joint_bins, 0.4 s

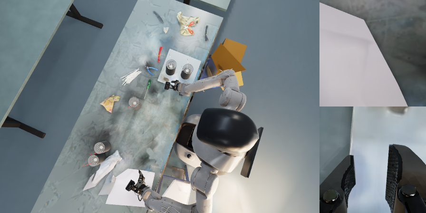R joints -81 -38 54 -104 -65 30 54, 387 -355 22, 52 -24 -82, 16 -91 37, 27. L joints 119 -43 -116 -98 39 -21 -26, 374 504 149, 75 -13 -65, -17 -98 0, 120. Camera 319 90 1424, 7 -14 -99, -92 -39 -1

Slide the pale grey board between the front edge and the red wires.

129 127 127 128 126 129 130 55 128 128 128 128 128 128 128 255
